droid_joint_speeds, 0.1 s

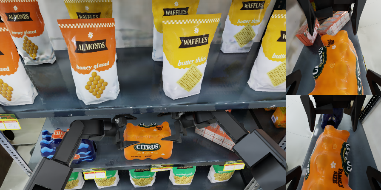R joints -56 28 49 -66 -18 66 -4, 519 -55 191, 8 90 -42, 94 7 33, 100. L joints 43 -24 -31 73 17 -66 -9, 511 55 186, 21 -91 -36, -94 -7 -35, 99. Camera -14 29 869, 73 -1 -68, -4 -100 -2

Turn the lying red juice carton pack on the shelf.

[0.02, 0.06, -0.13, -0.05, -0.03, -0.03, -0.39, 0.00, -0.01, 0.08, 0.12, 0.04, 0.11, 0.08, 0.22, 0.00]
